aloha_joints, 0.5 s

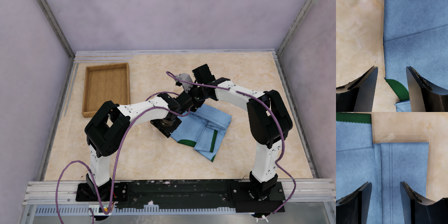R joints 28 110 76 -23 -18 -22, 373 -56 60, 28 52 -80, 84 -54 -6, 40. L joints -49 112 79 -54 -17 -99, 255 33 38, 23 15 -96, 76 -65 8, 40. Camera -181 21 949, 50 2 -86, 0 -100 -2
[-0.857, 1.956, 1.376, -0.950, -0.289, -1.722, 0.46, 0.493, 1.917, 1.319, -0.405, -0.319, -0.392, 0.47]

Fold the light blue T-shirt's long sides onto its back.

[-0.856, 1.993, 1.333, -0.887, -0.288, -1.739, 0.46, 0.494, 1.969, 1.275, -0.325, -0.327, -0.374, 0.46]
